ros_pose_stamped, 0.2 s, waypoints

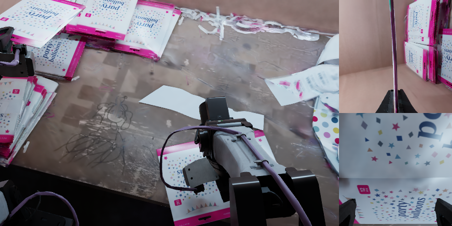R 219 -198 34, 12 -25 -96, 88 48 -1, 79. L 313 306 267, 94 -8 -35, -34 3 -94, 4. Camera -78 -127 833, 46 12 -88, 25 -97 0
right_pose: {position: {x: 0.2189, y: -0.1977, z: 0.0340}, orientation: {x: 0.504, y: 0.852, z: -0.075, w: 0.118}}
right_gripper: {position: 0.0793}
left_pose: {position: {x: 0.3125, y: 0.3056, z: 0.2665}, orientation: {x: -0.555, y: 0.604, z: -0.420, w: 0.388}}
left_gripper: {position: 0.0039}

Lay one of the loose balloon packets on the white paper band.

right_pose: {position: {x: 0.2170, y: -0.1930, z: 0.0179}, orientation: {x: 0.508, y: 0.850, z: -0.076, w: 0.115}}
right_gripper: {position: 0.0799}
left_pose: {position: {x: 0.3121, y: 0.3044, z: 0.2662}, orientation: {x: -0.555, y: 0.604, z: -0.421, w: 0.387}}
left_gripper: {position: 0.0000}
